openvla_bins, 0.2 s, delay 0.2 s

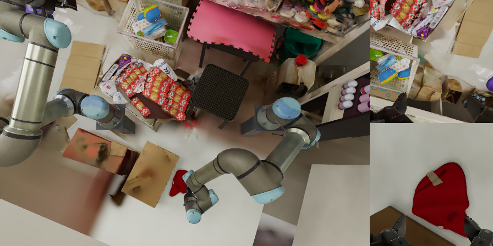R 17 449 1307, -10 -12 99, -4 99 11, 85. L -504 -486 813, 1 -30 95, -100 2 1, 88. Camera 1540, 0 -20 -98

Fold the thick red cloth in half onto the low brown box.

129 133 136 129 133 125 248 128 128 128 128 128 128 255
